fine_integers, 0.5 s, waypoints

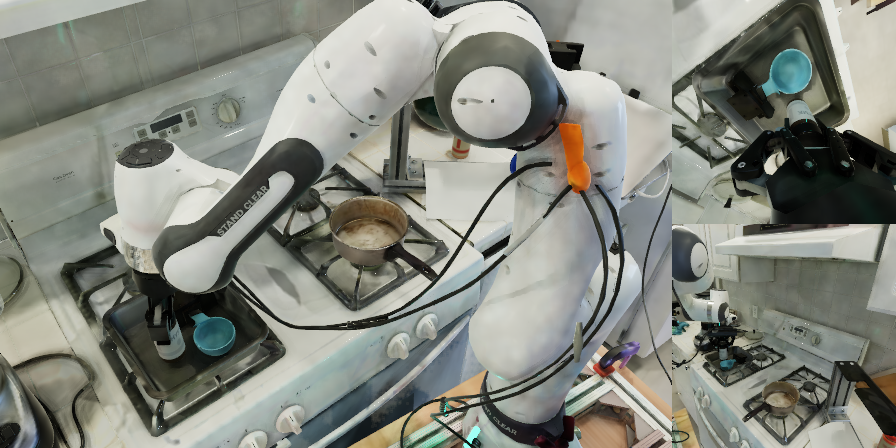R 377 425 104, 2 13 -99, -92 38 3, 45. Camera -271 481 884, 63 -37 -68, -51 -86 0
37691,42467,10413,-16901,25360,1413,4499

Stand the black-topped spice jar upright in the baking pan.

37638,42811,9389,-16657,25192,1163,6426
